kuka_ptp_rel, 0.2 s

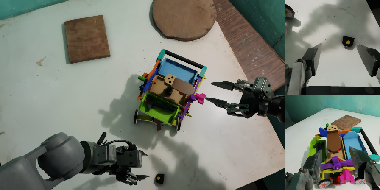R joints 5 16 -49 118 70 -13 -23, 444 -36 246, 33 86 -40, 93 -37 -2, 47. L joints -32 -2 91 -131 -42 18 38, 247 133 103, 4 -65 -76, -99 -12 6, 59. Camera 183 140 922, 33 2 -94, 6 -100 0

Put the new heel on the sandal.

R: GRIP(47.3)
L: PTP_REL {A1 0.39, A2 -1.95, A3 0.52, A4 -0.99, A5 3.49, A6 0.78, A7 -0.11}
L: GRIP(59.5)
